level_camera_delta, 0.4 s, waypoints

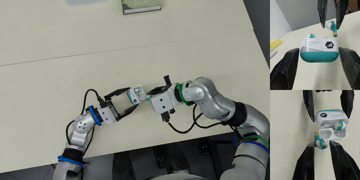R 54 617 139, -66 75 6, -36 -39 85, 18. L -9 634 141, 87 1 49, 45 37 -81, 53. Camera 747, 0 97 25, 100 0 0

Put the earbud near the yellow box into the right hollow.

R499494504502500501494 L500500500500500500460
